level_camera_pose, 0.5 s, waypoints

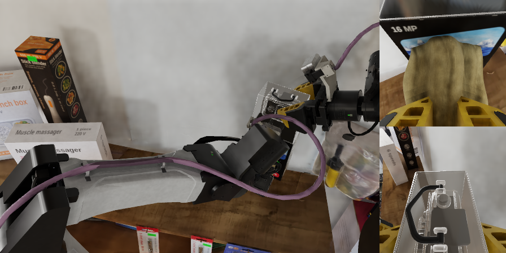R 205 418 475, -78 40 47, 52 0 86, 56. L 143 531 408, 40 63 67, 85 1 -53, 17. Camera 705, 0 71 70, 100 0 0
R551605369422540547552500586056 L536633352540563567585501447017

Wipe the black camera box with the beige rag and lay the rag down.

R551605368421540547552501586015 L530635348538566564585501448000
